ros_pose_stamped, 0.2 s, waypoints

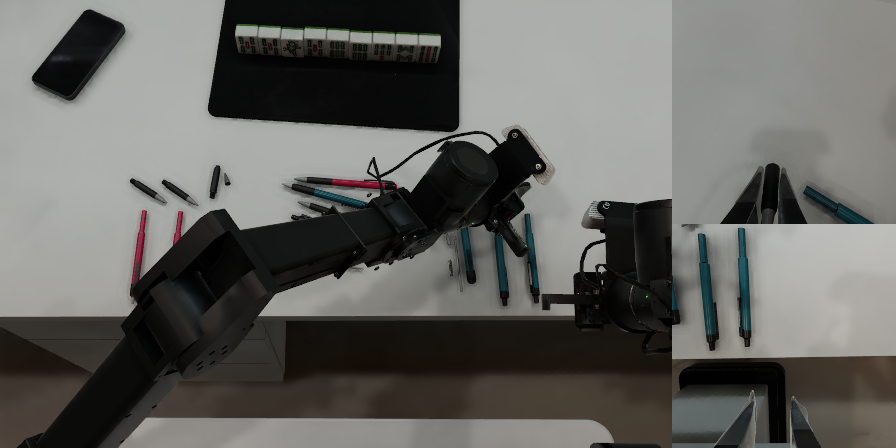R 206 -301 104, 27 1 -96, -1 -100 -1, 23. L 372 -238 56, 43 -74 -51, -87 -50 0, 10. Camera 0 1 850, 37 0 -93, 0 -100 0
right_pose: {position: {x: 0.2055, y: -0.3007, z: 0.1040}, orientation: {x: -0.991, y: 0.007, z: -0.135, w: 0.006}}
right_gripper: {position: 0.0226}
left_pose: {position: {x: 0.3717, y: -0.2376, z: 0.0562}, orientation: {x: 0.753, y: -0.435, z: 0.427, w: 0.247}}
left_gripper: {position: 0.0099}

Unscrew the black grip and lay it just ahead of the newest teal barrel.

right_pose: {position: {x: 0.2042, y: -0.3028, z: 0.1040}, orientation: {x: -0.991, y: 0.003, z: -0.132, w: 0.002}}
right_gripper: {position: 0.0235}
left_pose: {position: {x: 0.3823, y: -0.2521, z: 0.0445}, orientation: {x: 0.764, y: -0.407, z: 0.442, w: 0.236}}
left_gripper: {position: 0.0000}
